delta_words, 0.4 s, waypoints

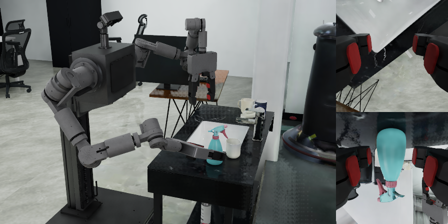R 211 828 1691, 57 43 70, -78 -1 63, 106. L 201 722 2175, 1 100 -1, -89 0 -46, 106. Camera 891, 0 34 94, 100 0 0

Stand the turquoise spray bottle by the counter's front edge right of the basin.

R right 6 down 5 away 8 tipaway 0 L left 3 down 1 tipaway 0
